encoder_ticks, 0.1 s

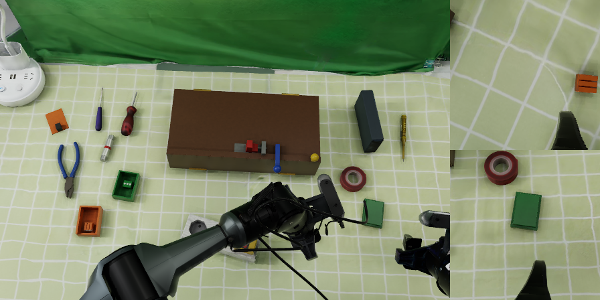R joints -16 54 -37 15 42 -23, 247 -330 178, 58 0 -82, 0 -100 0, 58. L joints -57 125 -104 -4 54 15, 287 -131 83, 13 -32 -94, -92 -38 0, 39. Camera 11 9 1027, 42 3 -91, 7 -100 0
1871,2667,1625,2214,2528,1791,58,1404,3468,860,2003,2659,2222,39

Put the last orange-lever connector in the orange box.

1871,2667,1625,2214,2528,1791,60,1396,3491,833,1999,2666,2238,39
